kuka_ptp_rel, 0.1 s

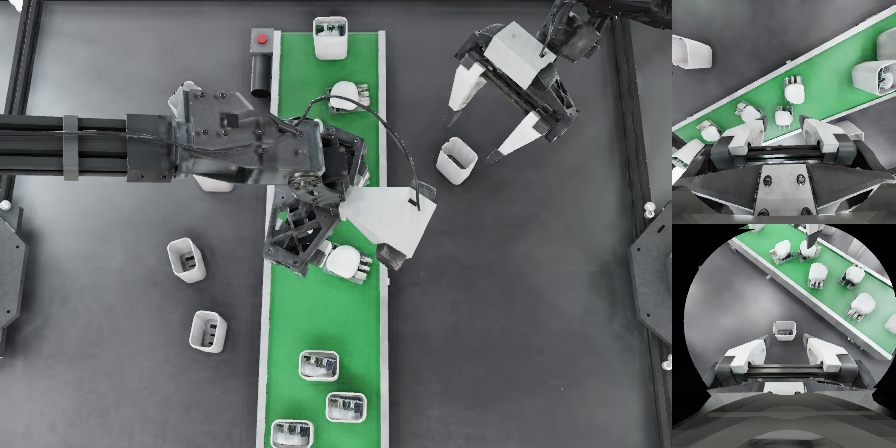R joints -57 14 34 -130 -62 49, 172 -176 62, -48 52 -71, 73 69 1, 62. L joints 7 24 -3 0 66 33, 55 3 88, 0 -5 -100, -90 43 -2, 56. Camera -155 -24 817, 28 2 -96, 0 -100 -2

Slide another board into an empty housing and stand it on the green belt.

R: PTP_REL {A1 0.53, A2 1.17, A3 0.34, A4 1.01, A5 1.17, A6 -1.19}
R: GRIP(63.0)
L: PTP_REL {A1 0.03, A2 0.79, A3 -0.10, A4 -0.02, A5 -0.32, A6 0.06}
